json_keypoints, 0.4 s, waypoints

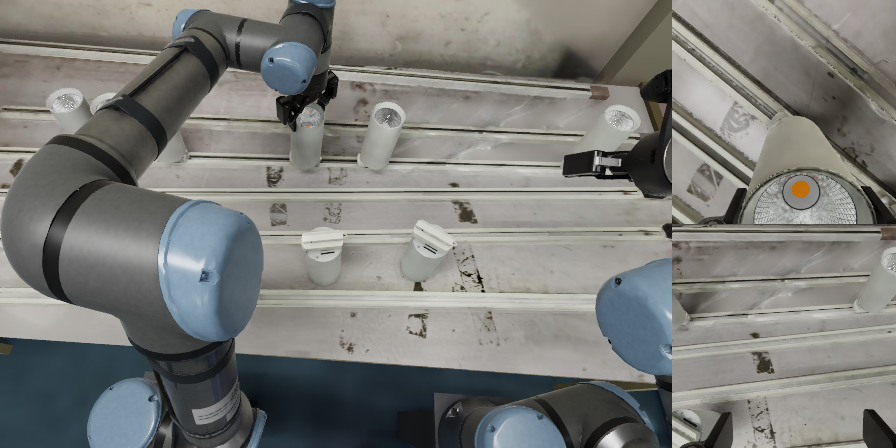R 370 -374 413, 47 -3 -88, -2 -100 2, 88. L 619 86 186, 0 8 -100, 67 -74 -6, 76. Camera 35 -9 892, 42 2 -91, 7 -100 2
{"right": {"points": [314.0, -371.1, 518.7, 371.5, -320.7, 411.8, 369.0, -428.2, 413.8]}, "left": {"points": [620.0, 76.8, 305.4, 651.8, 50.5, 182.8, 587.2, 121.9, 188.7]}}

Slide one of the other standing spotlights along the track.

{"left": {"points": [620.0, 76.8, 304.2, 655.5, 46.3, 181.3, 583.4, 125.9, 187.8]}}
